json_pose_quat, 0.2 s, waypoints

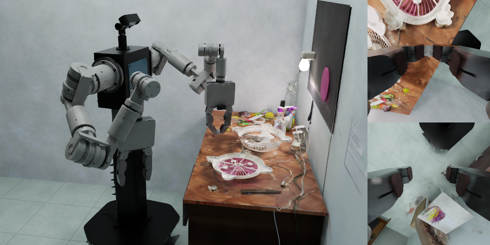R 269 -444 93, -10 2 -99, 68 73 -5, 101. L 489 119 130, -1 1 -100, -85 -53 0, 21. Camera 947 -1678 862, -32 88 -34, 94 34 0
{"right": {"position": [0.269, -0.444, 0.093], "rotation": [0.050, -0.367, -0.929, 0.006], "gripper": 0.101}, "left": {"position": [0.489, 0.119, 0.130], "rotation": [0.000, -0.873, 0.487, 0.005], "gripper": 0.021}}

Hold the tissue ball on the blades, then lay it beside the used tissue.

{"left": {"position": [0.490, 0.119, 0.137], "rotation": [0.003, -0.875, 0.484, 0.002]}}
